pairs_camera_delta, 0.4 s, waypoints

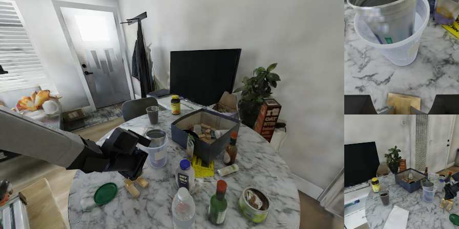R -142 233 516, 29 35 89, 86 32 -41, 23. Camera 511, -5 -89 -45

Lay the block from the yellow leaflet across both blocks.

position x=+4 y=+31 z=+23 rotation rx=+0.4 ry=-0.6 rz=-1.9 grip=-23
